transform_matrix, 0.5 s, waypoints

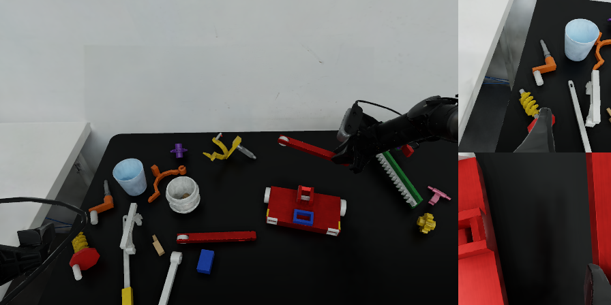R 489 -224 106, 34 46 -82, 88 -47 11, 18. L 200 323 289, 78 11 -62, 14 -99 0, 70. Camera 20 25 635, 68 3 -73, -1 -100 -4
right matrix: 0.332 0.878 0.344 0.489 0.755 -0.466 0.461 -0.224 0.565 0.107 -0.818 0.106; gripper: 0.018
left matrix: 0.610 0.138 0.781 0.200 0.087 -0.990 0.107 0.323 0.788 0.003 -0.616 0.289; gripper: 0.070

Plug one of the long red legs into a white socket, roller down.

right matrix: 0.037 0.935 0.353 0.460 0.849 -0.216 0.483 -0.138 0.528 0.282 -0.801 0.200; gripper: 0.000
left matrix: 0.609 0.138 0.781 0.200 0.087 -0.990 0.107 0.323 0.788 0.003 -0.616 0.289
